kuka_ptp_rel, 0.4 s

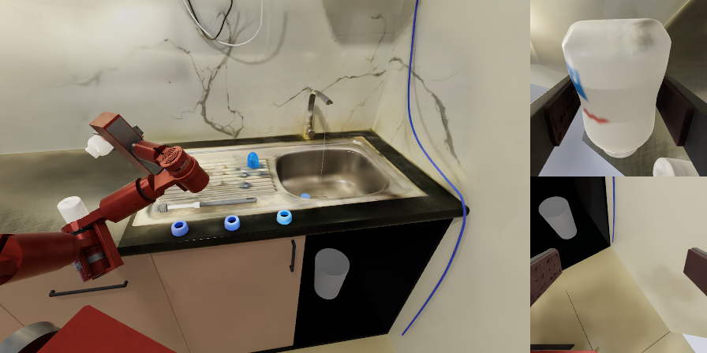R joints 79 -103 -67 -121 13 63 -30, 415 -361 -113, 74 -2 -67, -1 -100 2, 94. L joints -130 -66 135 -108 53 131 4, 493 640 243, 24 96 -14, 35 -22 -91, 48. Torso joints 589. Base. Head 23 34. Camera 101 21 529, 76 33 -56, 39 -92 -1

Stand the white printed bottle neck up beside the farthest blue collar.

L: PTP_REL {A1 -3.80, A2 5.49, A3 8.56, A4 -0.41, A5 -10.13, A6 5.09, A7 37.75}
L: GRIP(36.1)
